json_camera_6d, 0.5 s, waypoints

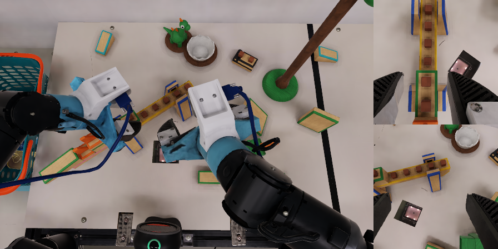R 19 -12 506, -25 -36 90, 94 -32 13, 88. L -131 -22 576, 42 -3 91, 56 79 -23, 51. Camera 690, 0 -28 -96
{"right": {"position": [0.019, -0.012, 0.506], "rotation": [-0.240, -0.875, -0.420, 0.937, -0.322, 0.134], "gripper": 0.088}, "left": {"position": [-0.131, -0.022, 0.576], "rotation": [0.714, -0.610, -0.345, 0.564, 0.792, -0.233], "gripper": 0.051}}

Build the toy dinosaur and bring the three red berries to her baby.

{"right": {"position": [0.107, -0.121, 0.630], "rotation": [0.252, -0.923, -0.291, 0.959, 0.278, -0.051], "gripper": 0.089}, "left": {"position": [-0.132, -0.022, 0.576], "rotation": [0.713, -0.609, -0.346, 0.564, 0.792, -0.233], "gripper": 0.052}}
